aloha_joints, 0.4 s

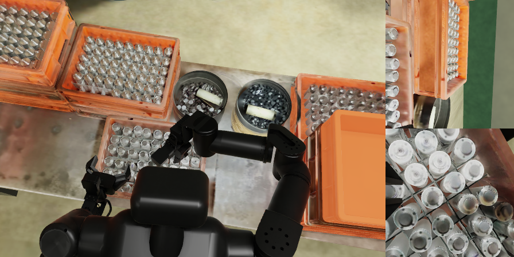R joints -64 -23 95 -103 6 24 72, 313 40 107, -22 16 -96, 58 81 0, 18. L joints 69 9 6 -149 8 3 -2, 259 233 233, 96 -13 -26, -13 -99 1, 107. Camera 5 -46 1314, 34 2 -94, 10 -100 1
[1.213, 0.155, 0.107, -2.599, 0.142, 0.054, -0.044, 1.00, -1.120, -0.409, 1.657, -1.791, 0.109, 0.426, 1.258, 0.17]

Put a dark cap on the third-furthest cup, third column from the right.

[1.213, 0.155, 0.107, -2.599, 0.142, 0.054, -0.044, 1.00, -1.120, -0.409, 1.654, -1.796, 0.108, 0.441, 1.256, 0.31]
